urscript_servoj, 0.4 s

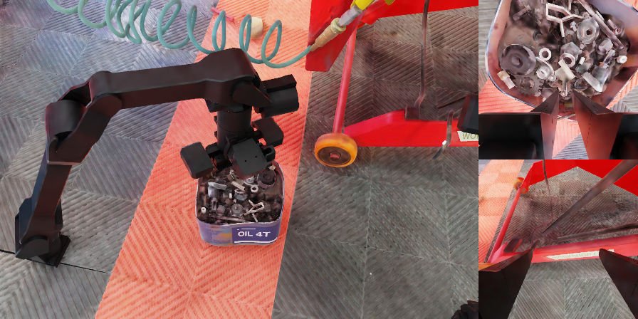R joints 1 68 65 -39 0 1, 347 -394 257, 76 1 -65, 1 -100 -1, 86. L joints -58 121 113 -85 1 80, 207 63 134, -4 3 -100, -66 75 5, 17. Camera -200 -50 790, 54 13 -83, 24 -97 0
servoj([0.0213, 1.1792, 1.1367, -0.6743, 0.0008, 0.0105]) # right
rq_move(0) # right
servoj([-1.0177, 2.1045, 1.9769, -1.4817, 0.0180, 1.4046]) # left
rq_move(206) # left

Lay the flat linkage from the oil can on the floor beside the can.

servoj([-1.0183, 2.0945, 1.9278, -1.4348, 0.0198, 1.4303]) # left
rq_move(207) # left
